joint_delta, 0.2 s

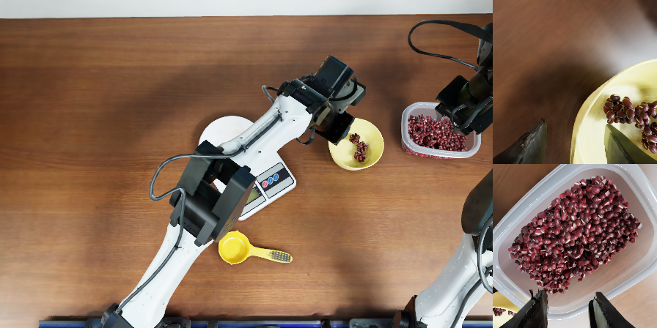R joints -16 120 106 -74 0 33, 405 -360 124, 4 -1 -100, -74 -67 -2, 25. L joints -40 146 123 -41 15 -1, 433 -158 37, 16 -47 -87, -66 -70 26, 42. Camera 29 35 908, 34 1 -94, 0 -100 -1

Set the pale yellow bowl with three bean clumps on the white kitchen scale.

R500500500500500500501 L500500500500500500458
